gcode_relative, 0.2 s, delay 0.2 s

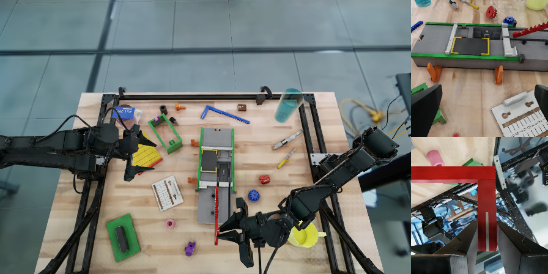R -233 -30 203, -16 89 -42, -90 5 44, 16. L 12 198 179, 2 -84 -54, -100 -2 0, 81. Camera -262 10 937, 42 0 -91, 0 -100 -1

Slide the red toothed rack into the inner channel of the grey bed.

T1 G91 G1 X0.4 Y-1.5 Z-3.3 A-1.1 B-0.1 C0.7 S0.0
